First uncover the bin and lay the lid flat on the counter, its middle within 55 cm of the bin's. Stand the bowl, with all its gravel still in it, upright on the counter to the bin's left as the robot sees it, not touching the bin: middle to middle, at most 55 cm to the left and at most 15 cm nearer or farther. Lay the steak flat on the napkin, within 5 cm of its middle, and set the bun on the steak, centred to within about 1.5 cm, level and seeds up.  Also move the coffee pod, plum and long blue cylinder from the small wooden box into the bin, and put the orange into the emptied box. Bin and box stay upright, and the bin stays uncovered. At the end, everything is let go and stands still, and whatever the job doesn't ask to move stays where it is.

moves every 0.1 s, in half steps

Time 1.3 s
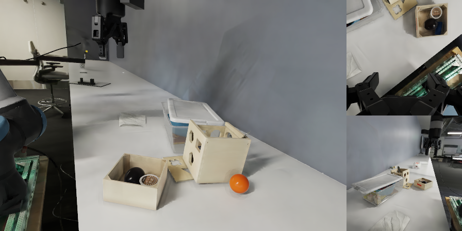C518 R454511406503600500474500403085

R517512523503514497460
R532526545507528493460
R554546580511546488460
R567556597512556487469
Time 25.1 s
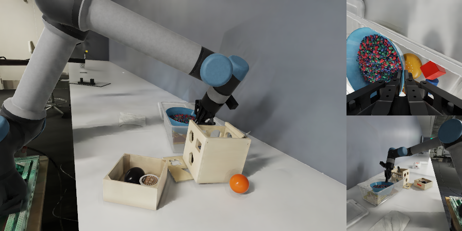C518 R527571446472585546541553426010

R497510500500500503511
R497508500
R499506499
hold
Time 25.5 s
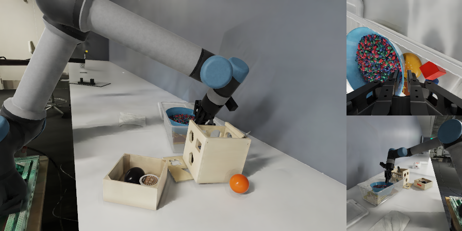C518 R526572446471584546540554426016

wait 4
R499508504
R495516509
R495514509
R496508504
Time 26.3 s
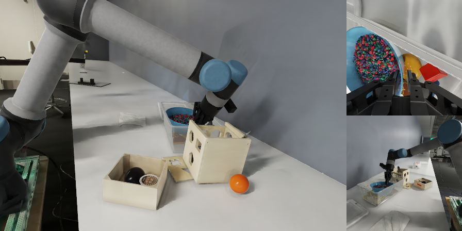C518 R526574447471584546540554426016

R497502503500500500484
R497502503500500500484
R497500503500500500487
hold
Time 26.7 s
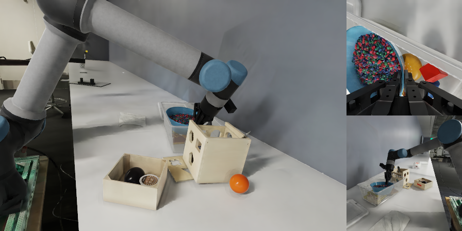C518 R526574447471584546540554426004

hold
hold
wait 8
R500468500
R500436500
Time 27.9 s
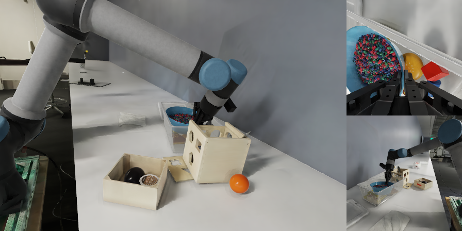C518 R525572447471584546540554426004

R496390507
R492366515
R469370547498502496496
R449390575497504495496
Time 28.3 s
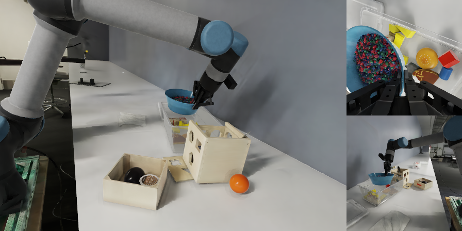C518 R522551452472585545540553425004

R427428604494506495496
R422450612494508495496
R417478618494508495496
R417488618497508495496
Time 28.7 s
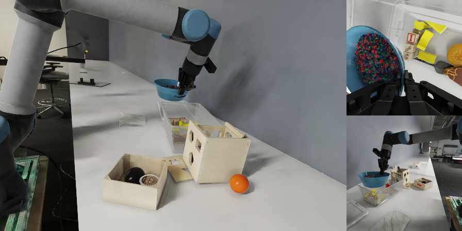C518 R509544470475587543538549422004

R415496620496508496496
R415496620494508495496
R415498620494508495496
R415502620495508493496
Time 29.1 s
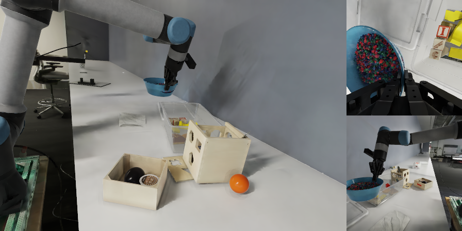C518 R491545495480589540535545417004

R417512618497508495496
R418522617496506496496
R423548608496506496496
R427568604496506496496
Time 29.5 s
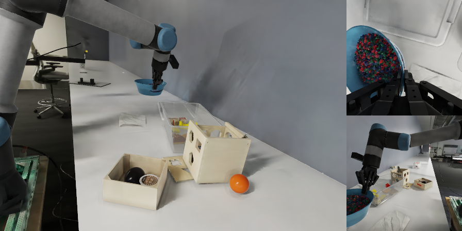C518 R476551515484591538532541415004

R446598583496506496496
R457614566
R479610535
R490590518
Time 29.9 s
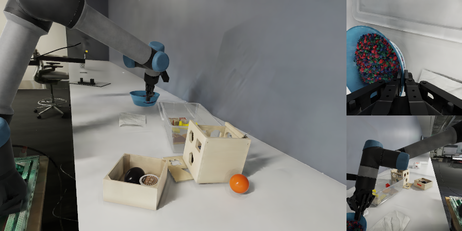C518 R468571526486592536531539413004

R502560504
R502544504
R503520503
R503508503
